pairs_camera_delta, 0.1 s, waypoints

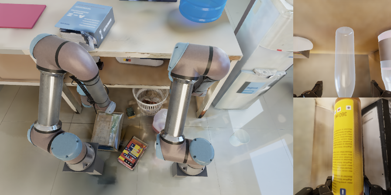R 418 -224 1078, 85 -31 42, -50 -74 46, 57. L -366 -256 1127, -7 -69 72, -100 5 -5, 87. Camera 1362, 2 -53 -85

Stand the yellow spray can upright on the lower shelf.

R: position x=-1 y=+0 z=-3 rotation rx=+0.1 ry=+0.0 rz=+0.4 grip=-40 | L: position x=+0 y=+0 z=+0 rotation rx=-0.1 ry=-0.2 rz=-0.2 grip=+1
